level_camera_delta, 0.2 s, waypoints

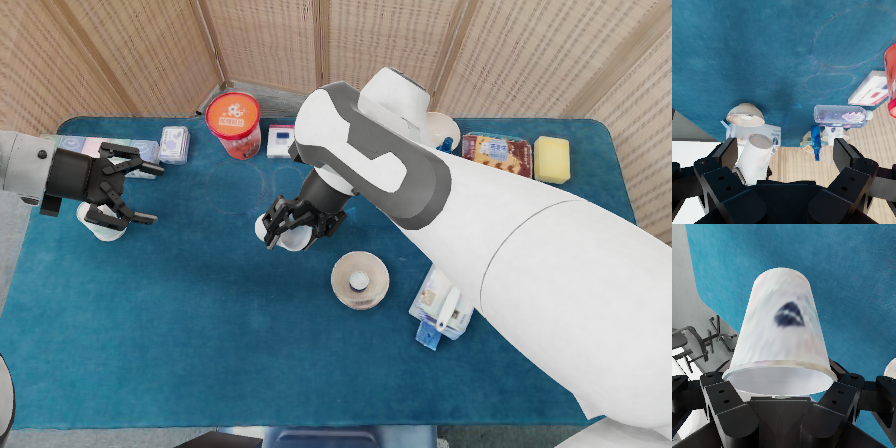R -77 658 218, -54 70 -46, 72 67 17, 66. L -310 642 301, 79 61 2, -4 1 100, 85. Camera 854, 1 93 36, 100 -1 0

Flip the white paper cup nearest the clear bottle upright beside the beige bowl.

R500505484494509487499 L457515504501500501501
